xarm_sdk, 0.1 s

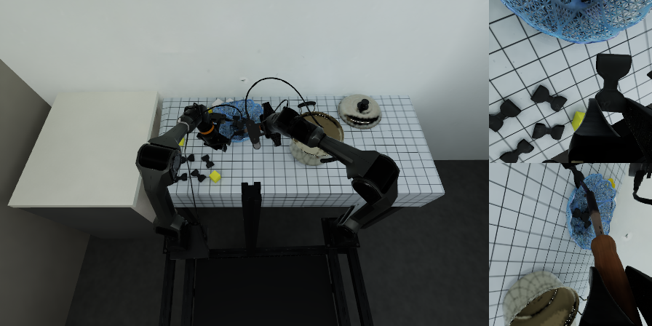R 324 -27 273, 54 22 -81, 77 27 58, 30. L 333 145 118, 0 -27 -96, -40 -88 25, 32. Camera -197 43 1008, 46 1 -89, -3 -100 -2
right.set_servo_cartesian([324.0, -26.8, 273.0, 144.4, -1.3, 110.2])
right.set_gripper_position(253)
left.set_servo_cartesian([333.0, 145.3, 117.8, 165.3, -6.2, -22.8])
left.set_gripper_position(271)

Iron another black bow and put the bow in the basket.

right.set_servo_cartesian([325.0, -18.1, 272.1, 143.5, -1.5, 110.1])
right.set_gripper_position(0)
left.set_servo_cartesian([332.7, 145.5, 118.1, 165.2, -6.1, -22.9])
left.set_gripper_position(0)
